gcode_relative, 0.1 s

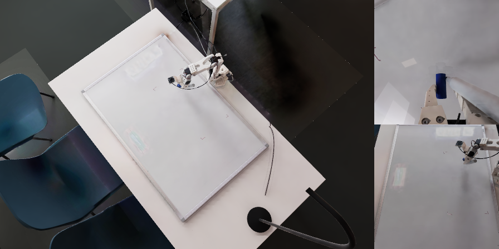R 177 -90 58, 23 -10 -97, 38 93 0, 15. Camera 514 383 1315, -17 -21 -96, -77 63 0

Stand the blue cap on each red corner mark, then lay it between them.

G91 G1 X4.7 Y18.3 Z-3.2 A1.6 B5.6 C5.5 S0.0
